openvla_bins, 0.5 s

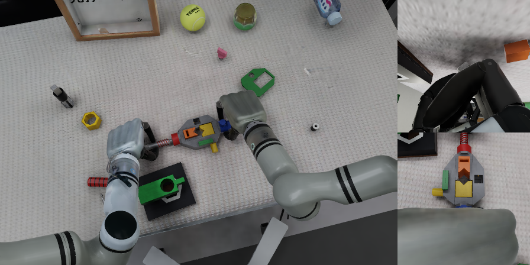R 61 -16 805, -48 42 77, -29 -91 31, 27, tips -16 96 110, -32 120 134, -29 87 77, -41 86 60, -60 81 54. L -103 31 789, 68 11 72, -29 -87 40, 12, tips 14 97 105, 40 109 135, 36 84 80, 49 85 63, 64 81 53. Camera 770, 0 -32 -95

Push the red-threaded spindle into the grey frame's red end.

128 128 128 128 128 128 0 128 128 128 128 128 128 128 128 128 128 128 128 128 128 128 139 125 129 128 128 128 0 128 128 128 128 128 128 128 128 128 128 128 128 128 128 128
